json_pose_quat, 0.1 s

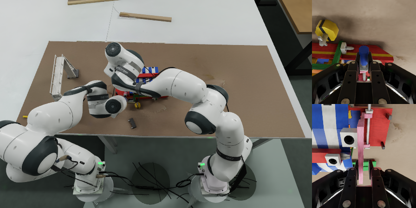R 499 174 195, 33 2 -94, -9 100 -1, 21. L 380 177 67, 54 -1 -84, -6 100 -6, 16. Camera -189 -7 1126, 46 -1 -89, 0 -100 2
{"right": {"position": [0.499, 0.174, 0.195], "rotation": [0.169, -0.047, 0.985, 0.003], "gripper": 0.021}, "left": {"position": [0.380, 0.177, 0.067], "rotation": [0.280, -0.038, 0.959, -0.018], "gripper": 0.016}}

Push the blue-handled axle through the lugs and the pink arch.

{"right": {"gripper": 0.019}, "left": {"rotation": [0.281, -0.038, 0.959, -0.017], "gripper": 0.000}}
